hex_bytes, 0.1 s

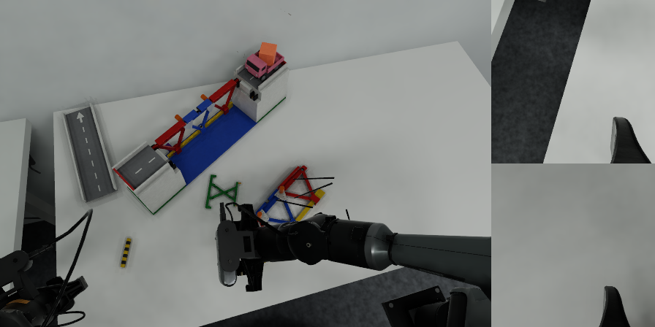R -41 629 117, -67 74 4, -11 -15 98, 39. L -331 613 42, -20 91 35, 86 0 51, 33. Camera 740, 0 90 43, 100 0 0

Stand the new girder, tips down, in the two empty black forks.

7C082C80F85A7A474D984800800800800800800AB5
